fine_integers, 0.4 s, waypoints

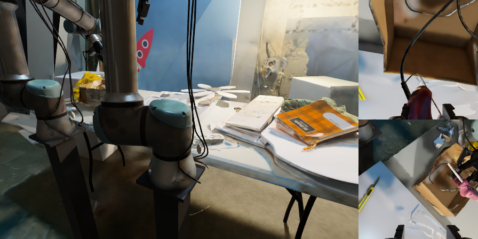R 436 133 518, -3 37 -93, 64 72 27, 52. L 475 399 273, 9 -58 -81, 97 25 -7, 41. Camera -420 -549 437, 81 43 -39, 47 -88 0
43613,13320,51778,-10000,-27640,-5240,5152,47458,39896,27251,15846,20994,-5893,4081

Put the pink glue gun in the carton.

43597,13325,51795,-10008,-27643,-5238,5172,46952,44072,10774,17853,26229,-4400,129
